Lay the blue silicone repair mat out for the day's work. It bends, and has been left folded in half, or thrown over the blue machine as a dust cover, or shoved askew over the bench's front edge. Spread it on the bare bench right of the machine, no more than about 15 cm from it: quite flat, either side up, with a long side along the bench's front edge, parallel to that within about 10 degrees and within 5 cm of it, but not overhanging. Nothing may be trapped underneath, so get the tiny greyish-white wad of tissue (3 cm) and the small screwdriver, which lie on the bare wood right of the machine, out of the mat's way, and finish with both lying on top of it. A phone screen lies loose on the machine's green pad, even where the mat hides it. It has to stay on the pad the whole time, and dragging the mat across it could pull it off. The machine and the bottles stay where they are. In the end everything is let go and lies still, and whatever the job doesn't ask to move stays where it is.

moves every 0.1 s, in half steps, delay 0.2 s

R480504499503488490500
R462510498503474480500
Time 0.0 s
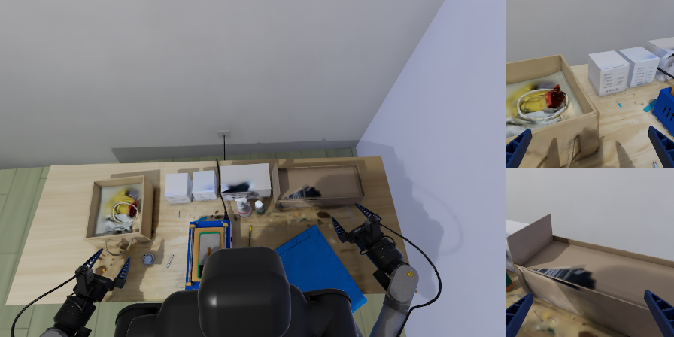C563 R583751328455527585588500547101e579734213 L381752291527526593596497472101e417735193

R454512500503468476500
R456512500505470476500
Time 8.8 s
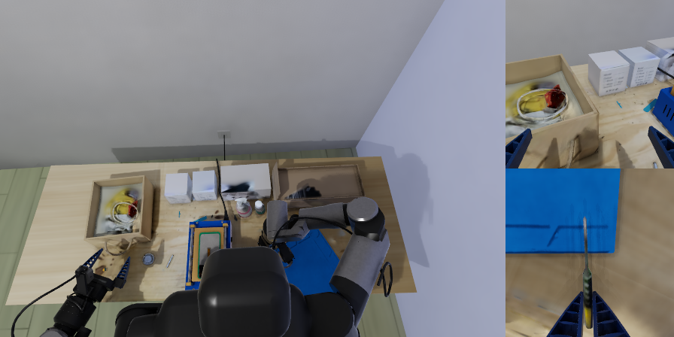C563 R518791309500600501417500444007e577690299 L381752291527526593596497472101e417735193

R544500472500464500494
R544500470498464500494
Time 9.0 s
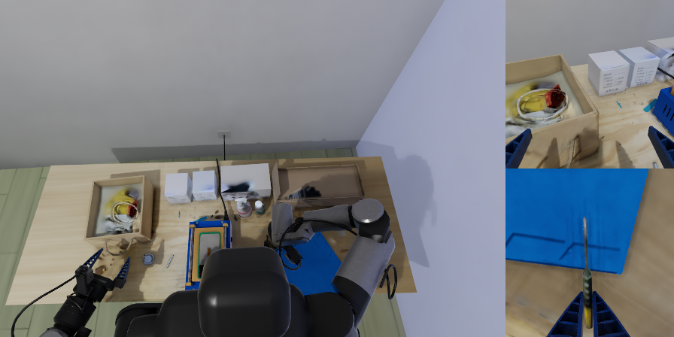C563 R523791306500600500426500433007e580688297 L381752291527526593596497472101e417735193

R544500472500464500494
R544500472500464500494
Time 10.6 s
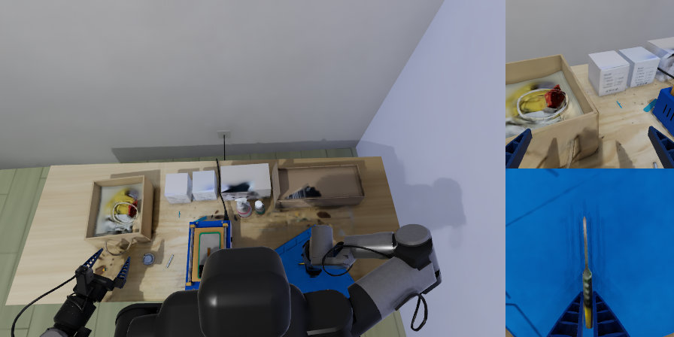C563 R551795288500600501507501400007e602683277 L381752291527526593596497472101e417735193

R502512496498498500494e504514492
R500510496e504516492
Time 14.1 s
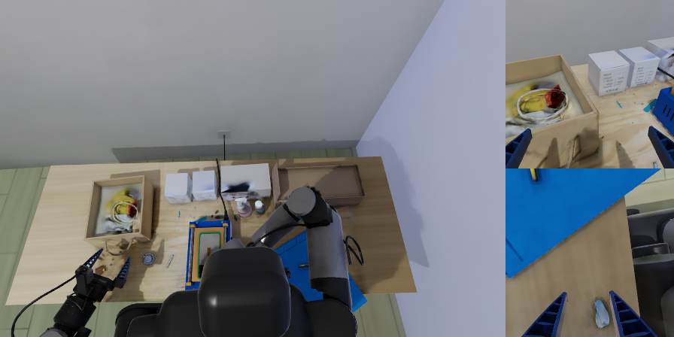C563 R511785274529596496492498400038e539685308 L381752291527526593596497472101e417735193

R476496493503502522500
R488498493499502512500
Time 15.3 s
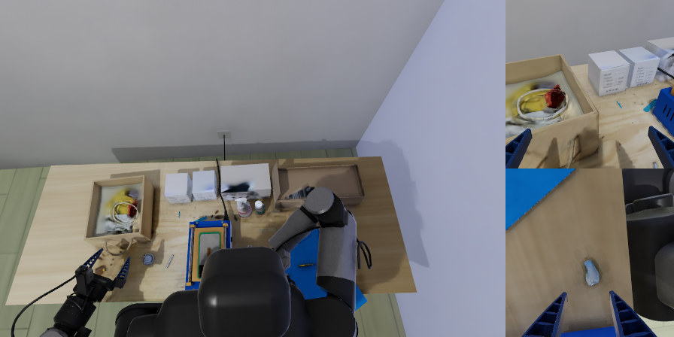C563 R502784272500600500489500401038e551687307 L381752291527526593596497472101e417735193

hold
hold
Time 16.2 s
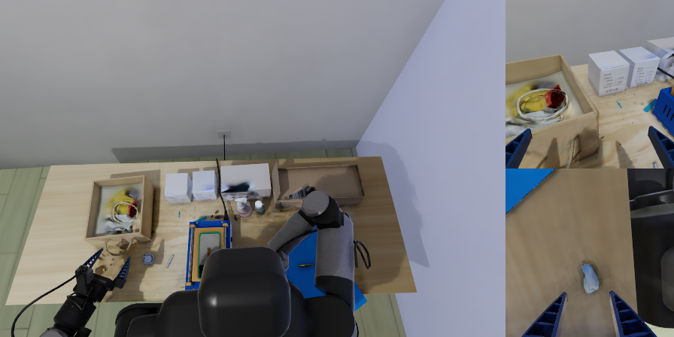C563 R500792272499600501489500401038e550693306 L381752291527526593596497472101e417735193

R500522500
R502520498
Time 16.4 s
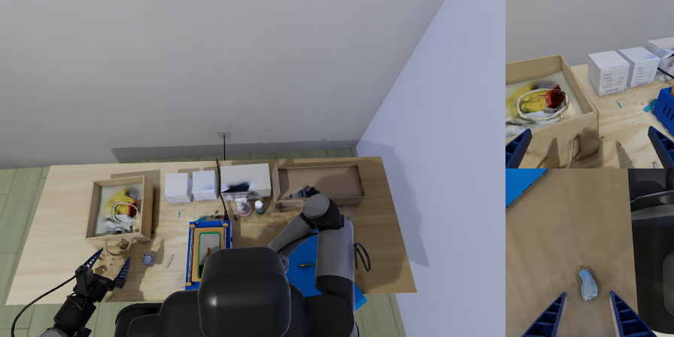C563 R500794271499600500489500401038e551697305 L381752291527526593596497472101e417735193

R502516498
R500514498e509526490
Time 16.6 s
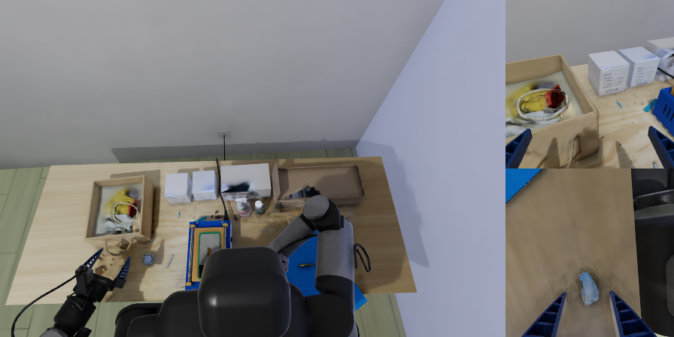C563 R500796271499600500489500401038e551699305 L381752291527526593596497472101e417735193

R500514500e509528490
R500512498
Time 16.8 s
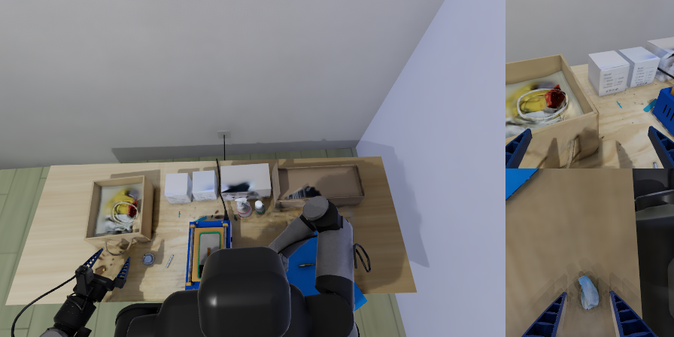C563 R501797271499600500489500401038e552700304 L381752291527526593596497472101e417735193

R502512502
R502510502
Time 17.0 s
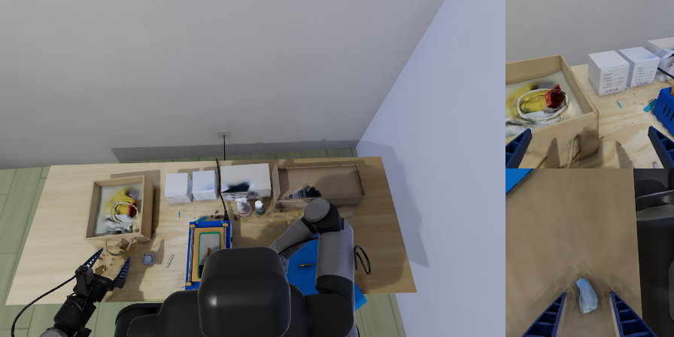C563 R500799271499600500489500401038e553702304 L381752291527526593596497472101e417735193

R500506500500500498494
R500502498500500498494e502510496
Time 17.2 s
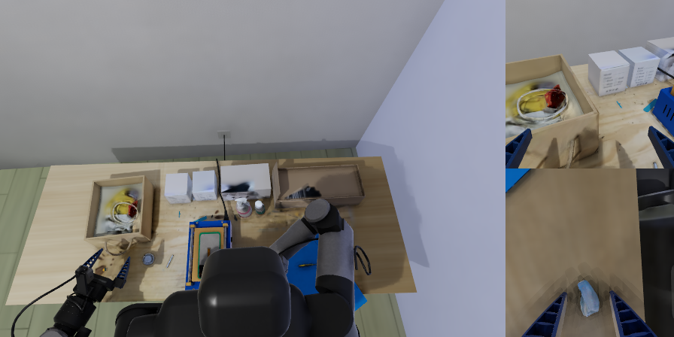C563 R500800271499600500489500401038e553703303 L381752291527526593596497472101e417735193

R500500498500500500488e504510496
R500502500500500500488
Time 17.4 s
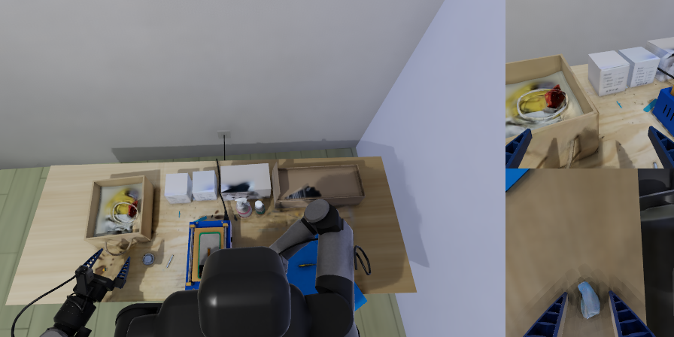C563 R500800271500600500489500401035e553703303 L381752291527526593596497472101e417735193

R500500500500500500488
R500500502500500500488
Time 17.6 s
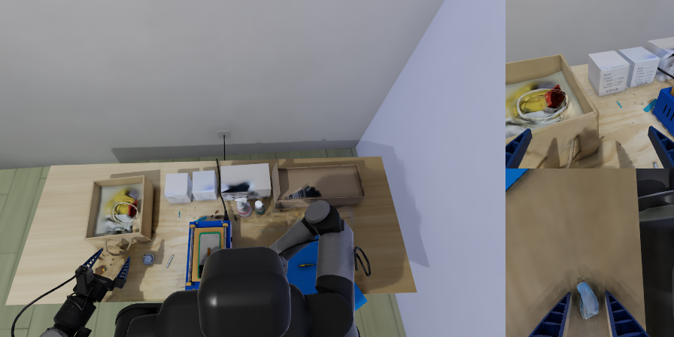C563 R500800271500600500489500401027e553704303 L381752291527526593596497472101e417735193

R500500500500500500489
R500500500500500500491
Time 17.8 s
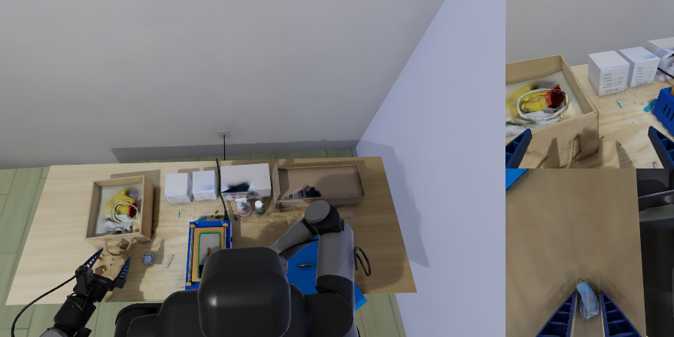C563 R500800271500600500489500401018e553704303 L381752291527526593596497472101e417735193

R500500500500500500492
R500500500500500500495
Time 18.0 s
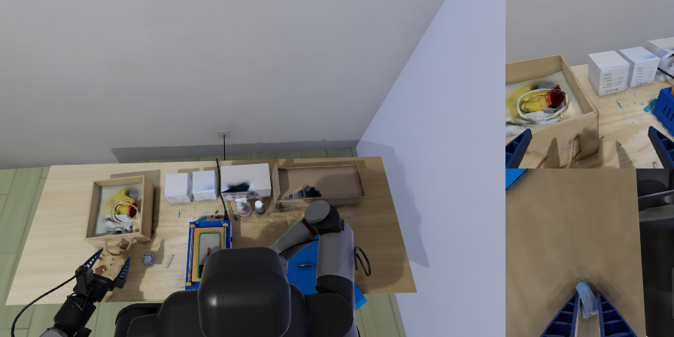C563 R500800271500600500489500401015e553704303 L381752291527526593596497472101e417735193

R500500500500500500495
R500500500500500500504
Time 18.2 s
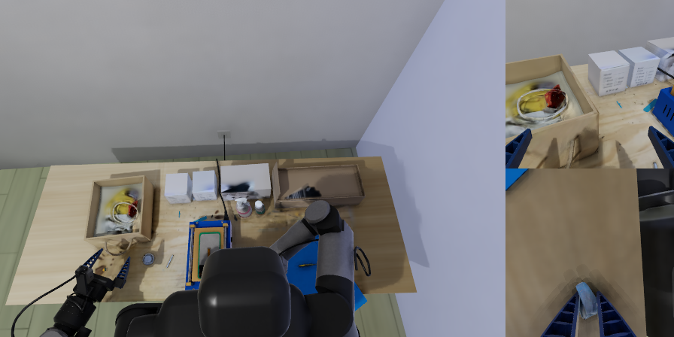C563 R500800271500600500489500401014e553704303 L381752291527526593596497472101e417735193

hold
hold
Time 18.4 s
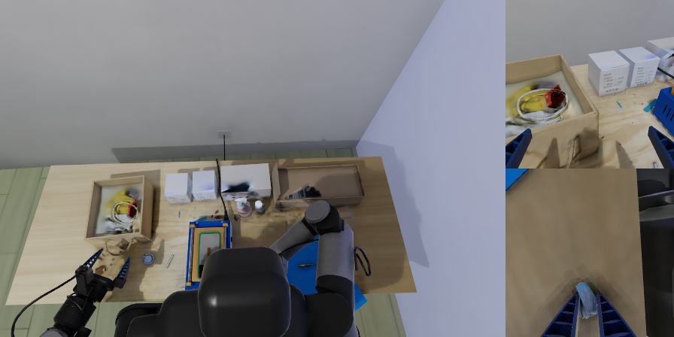C563 R500800271500600500489500401014e554704303 L381752291527526593596497472101e417735193

hold
R512464509500504500500
R521426515500508500500
R534444534502516500500
R548480547502522500500
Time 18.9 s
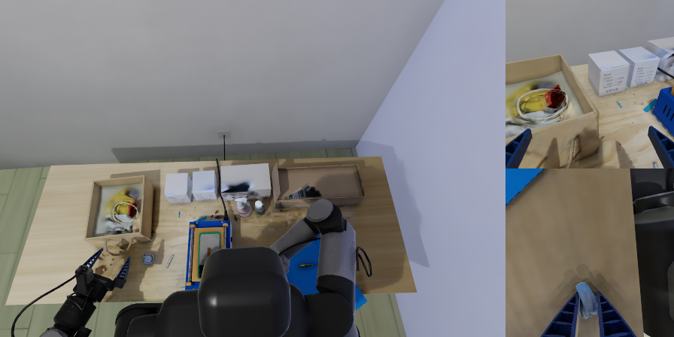C563 R502796271500600499487499401014e556701303 L381752291527526593596497472101e417735193

R554498545500524500500
R554500541500524500500
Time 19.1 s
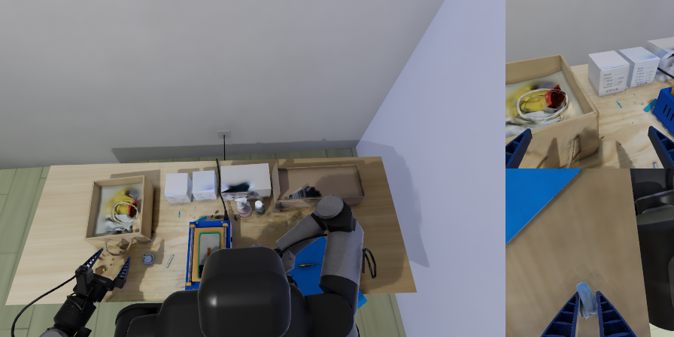C563 R506791275500600500481500402014e561697304 L381752291527526593596497472101e417735193

R558502539500526500500
R556502537500524500500
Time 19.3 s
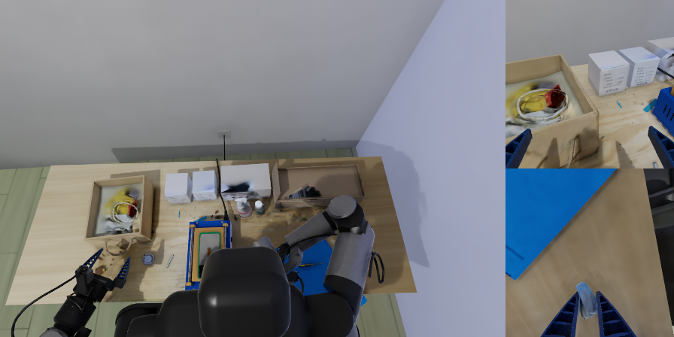C563 R511791280500600500473500404014e568694302 L381752291527526593596497472101e417735193

R558502539500524498500
R560502543500526498500e564492461
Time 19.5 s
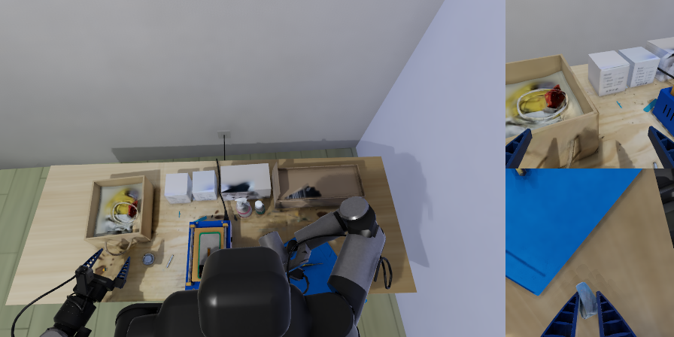C563 R517791284500600500464500407014e575691300 L381752291527526593596497472101e417735193

R556502543500524500500e560496459
R552506539498524500500
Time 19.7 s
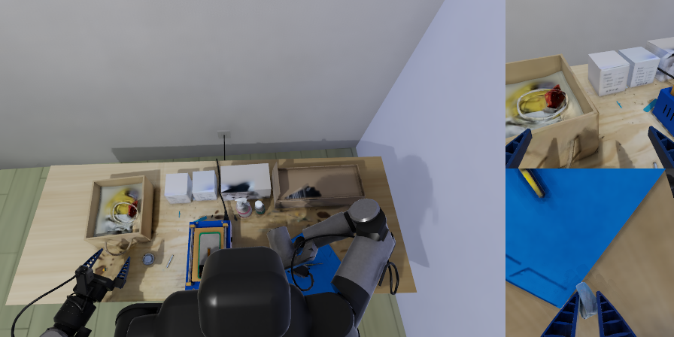C563 R522791288500600501457501410014e580689297 L381752291527526593596497472101e417735193

R546508535500522500500
R540506532500520500500
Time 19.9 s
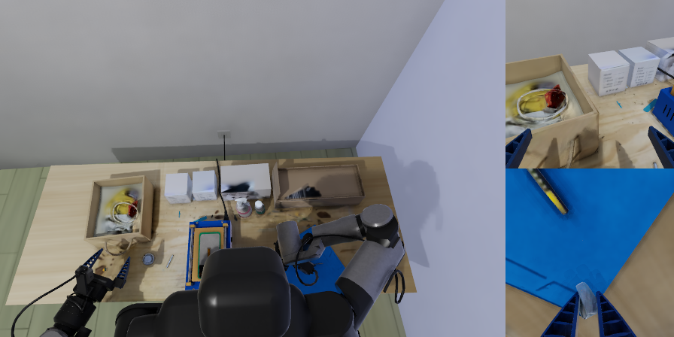C563 R528791292500600500450500414014e586689293 L381752291527526593596497472101e417735193

R533504524500514500500
R519502517500508500500
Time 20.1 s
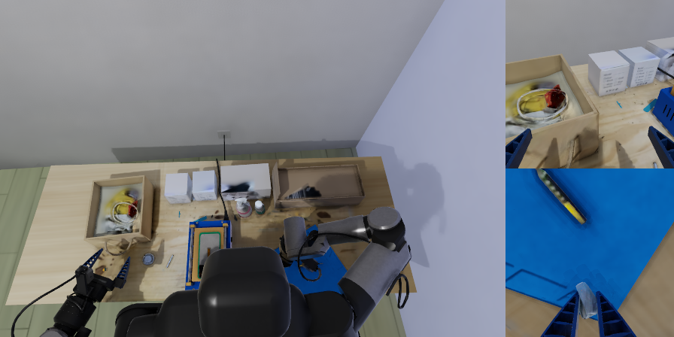C563 R532792296500600500443500418014e589687291 L381752291527526593596497472101e417735193

R508512506
R504520502
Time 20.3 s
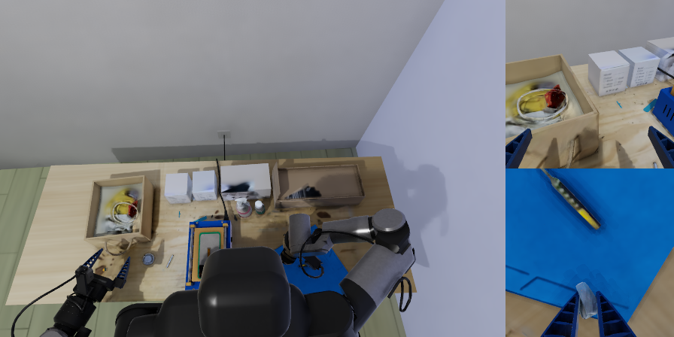C563 R535792298500600500440500420014e591687289 L381752291527526593596497472101e417735193

R502522500500502500500
R502518498
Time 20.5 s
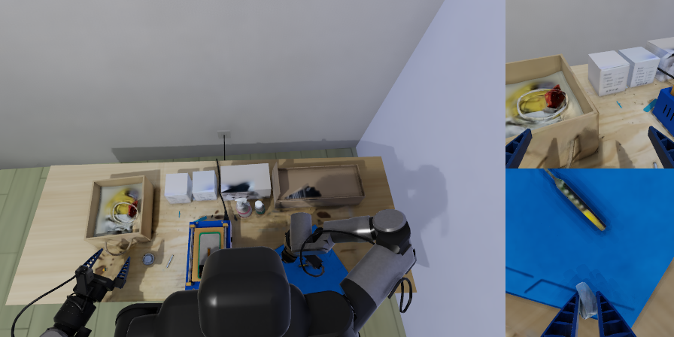C563 R536794299500600500439500421014e591687289 L381752291527526593596497472101e417735193

R500514500
R500512500
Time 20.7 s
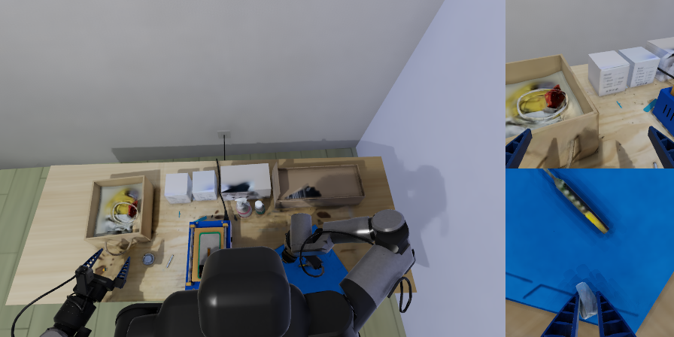C563 R536795299500600500439500421014e591688289 L381752291527526593596497472101e417735193

R500512500
R502512500
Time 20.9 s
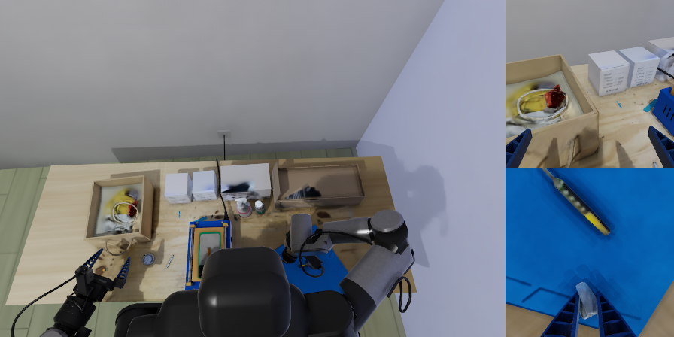C563 R536797299500600500438500421014e591689289 L381752291527526593596497472101e417735193

R502512500
R500508498e502512494
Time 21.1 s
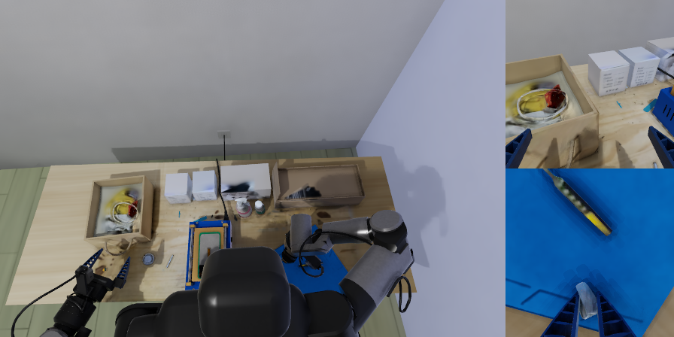C563 R537798299500600500438500421014e591689289 L381752291527526593596497472101e417735193

R498504498500502500520e502510494
R496502498500502500520
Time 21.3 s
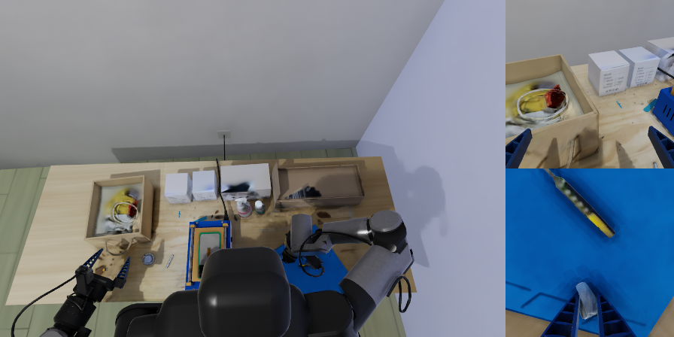C563 R537799299500600500438500421014e591690289 L381752291527526593596497472101e417735193

R498500500500500500514
hold
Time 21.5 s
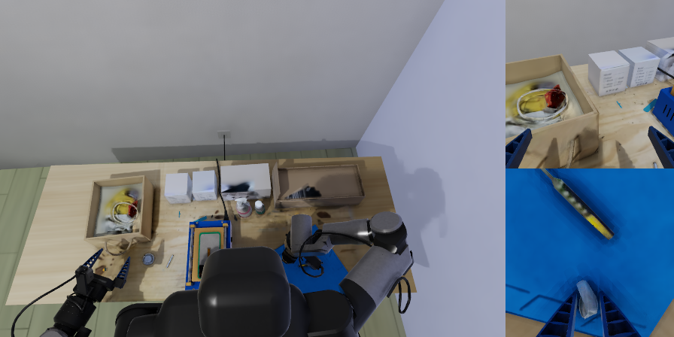C563 R537799299500600500438500422026e591691288 L381752291527526593596497472101e417735193

hold
hold
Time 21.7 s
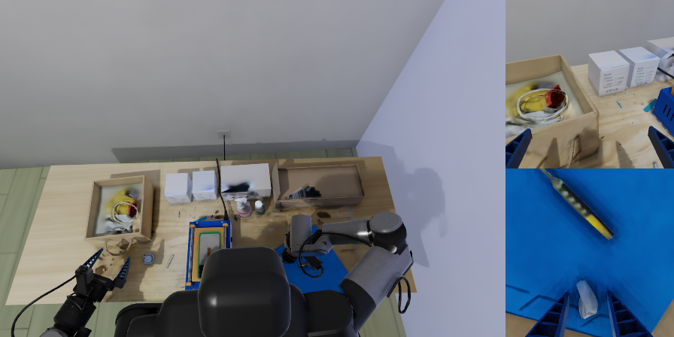C563 R537799299501600500438500422033e591691288 L381752291527526593596497472101e417735193

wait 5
R508460496500502500500
R520418493500504500500
R544434492502508500500
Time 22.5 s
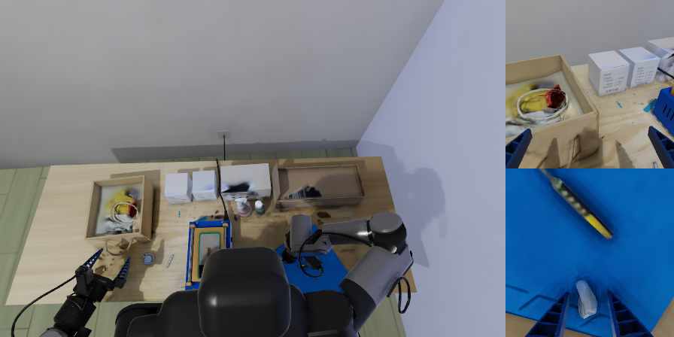C563 R537798299500600500438500422034e591690288 L381752291527526593596497472101e417735193

R563470487502512500500
R573490478500514500500
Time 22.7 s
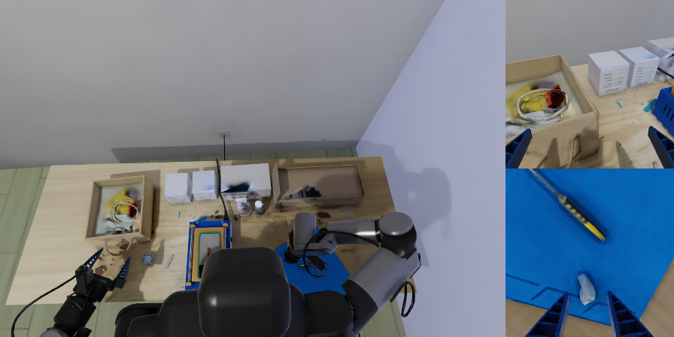C563 R540790298500600500436500423034e595685285 L381752291527526593596497472101e417735193

R575494474500514500500
R575494474500514498500
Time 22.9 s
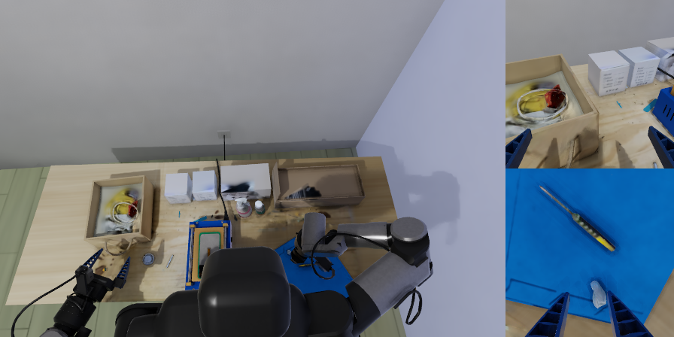C563 R546787297500600500433500426034e599680280 L381752291527526593596497472101e417735193

R578494472498514498500
R547496482498508500500
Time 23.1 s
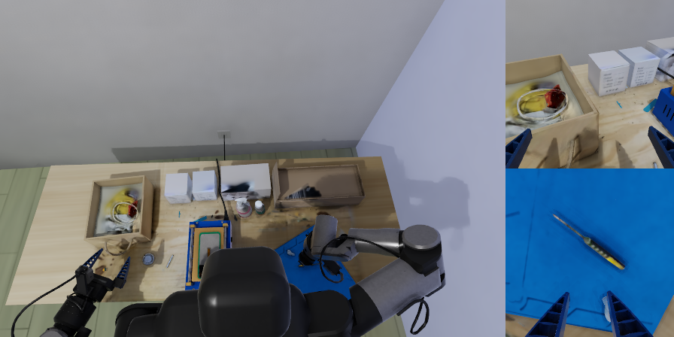C563 R553787295499600501430500429034e603677274 L381752291527526593596497472101e417735193

R547498480498510498500
R559496479500512500500
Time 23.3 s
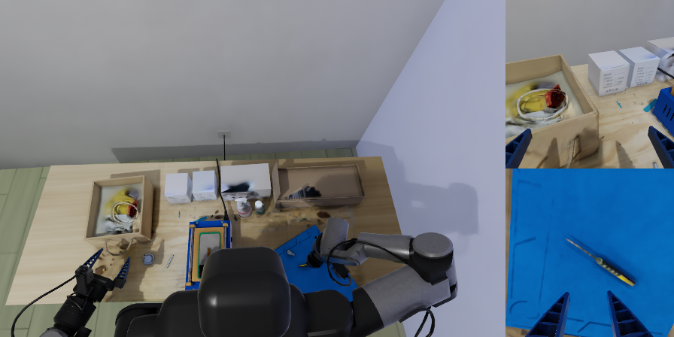C563 R559786293500600500427500432034e606674269 L381752291527526593596497472101e417735193

R578494472500514498500
R551496481498510498500
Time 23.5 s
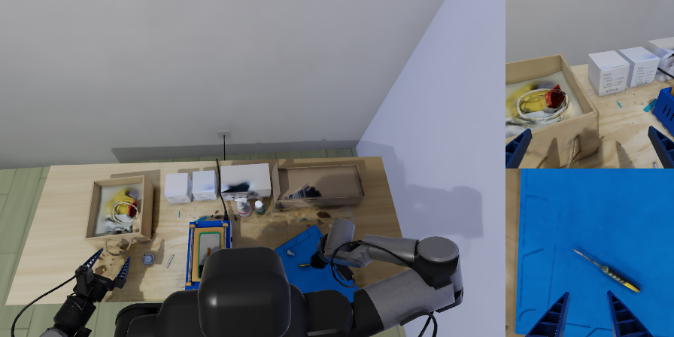C563 R563786291499600501425500434034e607671265 L381752291527526593596497472101e417735193

R549498481498510498500
R561496481500512500500
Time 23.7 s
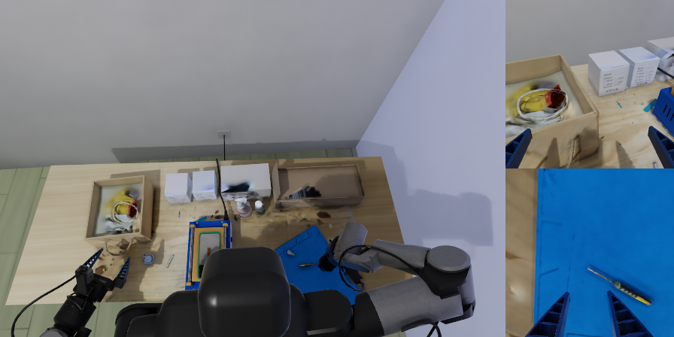C563 R570785289500600501422500437034e609668260 L381752291527526593596497472101e417735193

R573496476498516498500
R549496483498510498500
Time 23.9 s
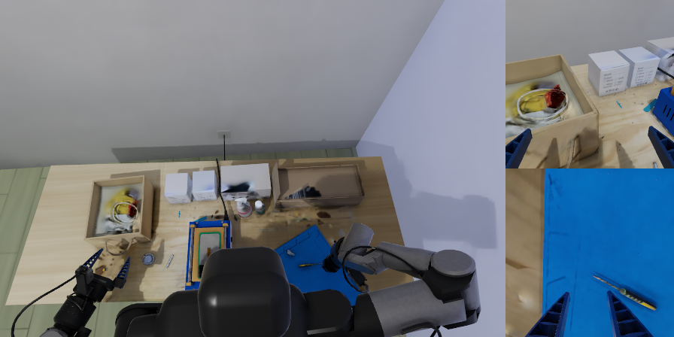C563 R574785288499600501421500439034e609666257 L381752291527526593596497472101e417735193

R539498484500508498500
R539498486500508500500
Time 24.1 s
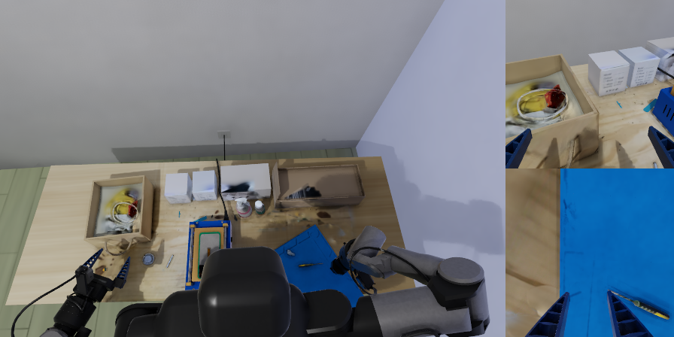C563 R580784286500600500418500443034e610664253 L381752291527526593596497472101e417735193

R541498484498508498500
R533498488500506498500
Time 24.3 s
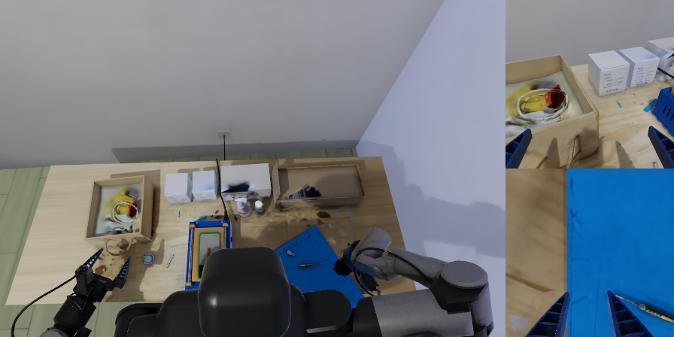C563 R583784285499600501417500445034e610662251 L381752291527526593596497472101e417735193

R525498487500504500500
R523498489498504500500
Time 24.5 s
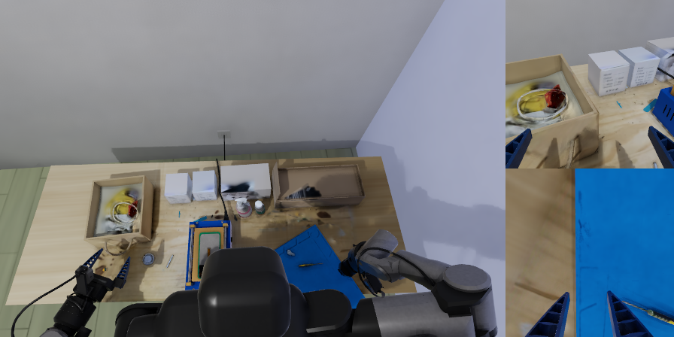C563 R587783284500600501416500447034e610661249 L381752291527526593596497472101e417735193

R519500491
R516500493500504498500
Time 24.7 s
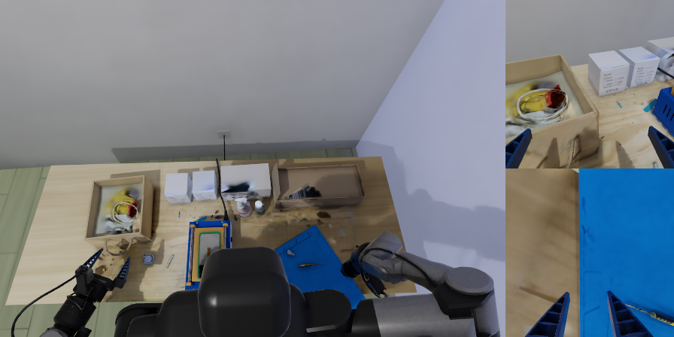C563 R589783283499600501415500447034e610660247 L381752291527526593596497472101e417735193

R515500491
R514500493
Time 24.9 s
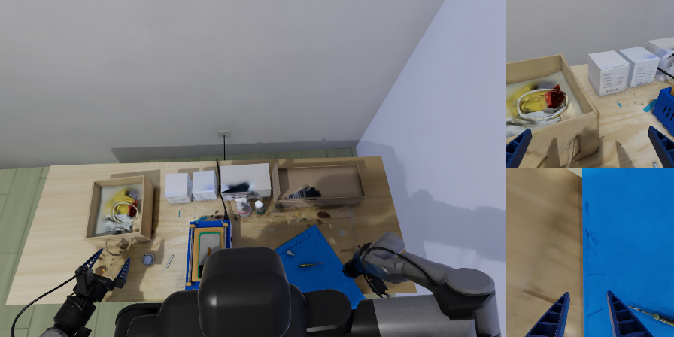C563 R590783283499600501415500448034e610660247 L381752291527526593596497472101e417735193

R514500493498504500500
R512500493
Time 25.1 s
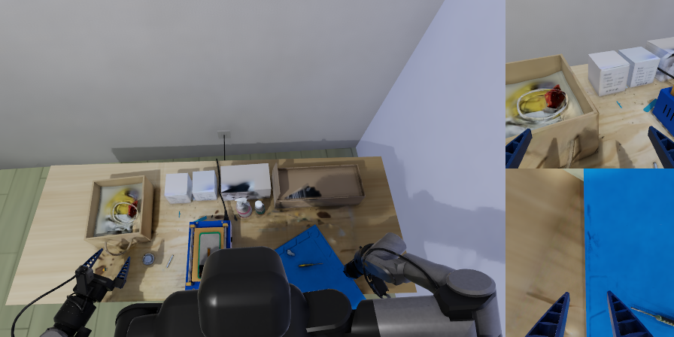C563 R591783283500600501414500449034e610659246 L381752291527526593596497472101e417735193

R510500495
R506500496
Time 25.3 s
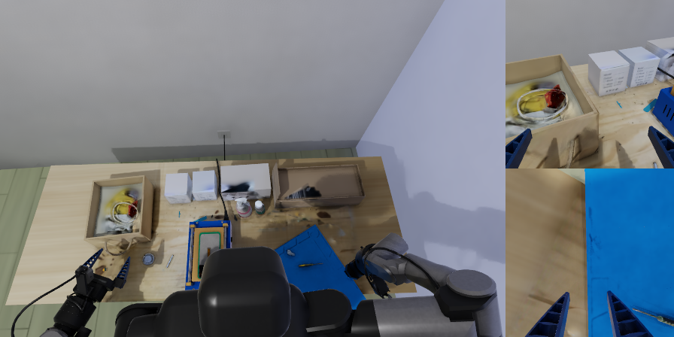C563 R592783282499600500414500450034e610659246 L381752291527526593596497472101e417735193

R504500496
R504500496
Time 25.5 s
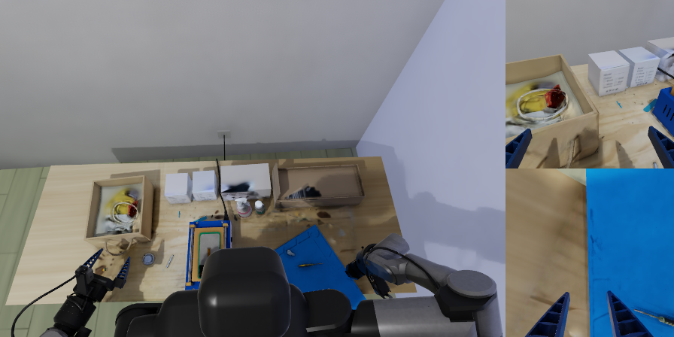C563 R592783282499600500413500450034e610659246 L381752291527526593596497472101e417735193

R504500496
R502500496
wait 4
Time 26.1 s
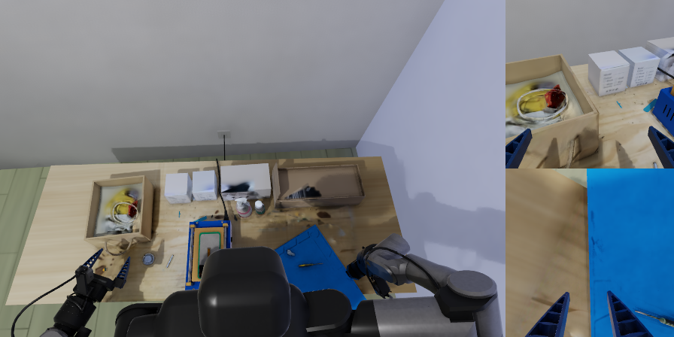C563 R593783282500600500413500450034e610659246 L381752291527526593596497472101e417735193

R498526498
R494548498
R492552496
R492542496
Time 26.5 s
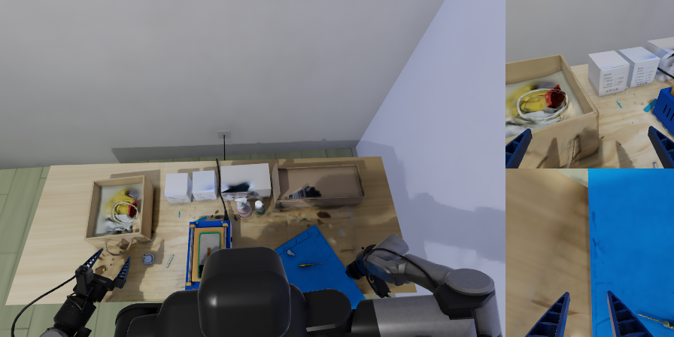C563 R593786282500600501413500451034e610661248 L381752291527526593596497472101e417735193

R496528496
R496524498
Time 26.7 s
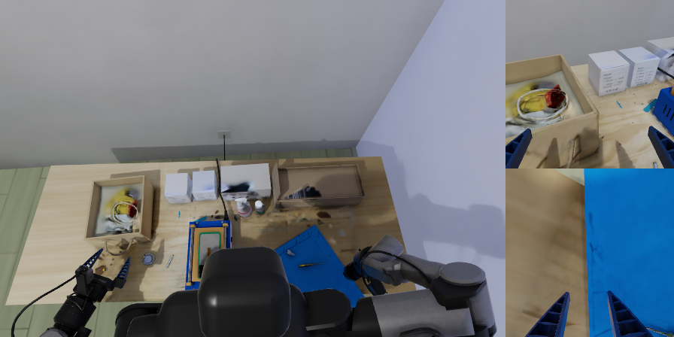C563 R592791282500600500413500451034e610664251 L381752291527526593596497472101e417735193

R500522500
R498520500
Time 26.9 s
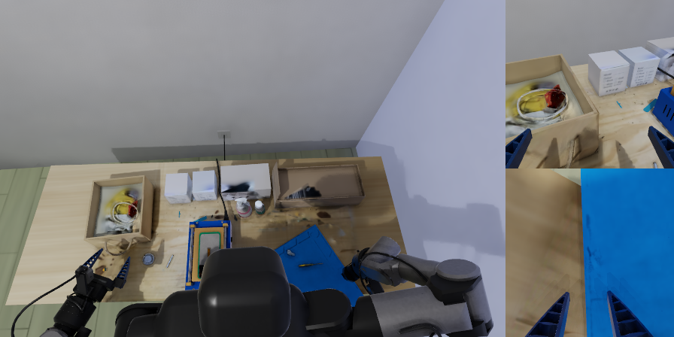C563 R592793281500600500413500451034e610665253 L381752291527526593596497472101e417735193

R498516500
R498514502
